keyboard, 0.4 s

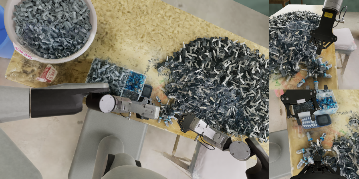R 324 711 -83, -54 74 39, 51 -8 85, 0. L 209 718 -51, 83 55 -14, -17 0 -99, 34. Camera 804, 19 98 4, 98 -19 0

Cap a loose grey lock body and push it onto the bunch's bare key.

esc
